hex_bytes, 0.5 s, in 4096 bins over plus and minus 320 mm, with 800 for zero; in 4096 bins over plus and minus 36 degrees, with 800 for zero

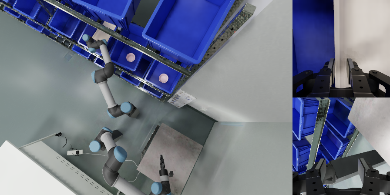R 144 1248 -348, -6 57 82, 4 82 -57, 47. L -624 1469 978, 16 95 26, 49 -30 82, 17. Camera 1509, 0 98 19, 100 0 0

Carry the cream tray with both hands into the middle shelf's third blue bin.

8008008008008008007407FE8027FF8057FA801FFF
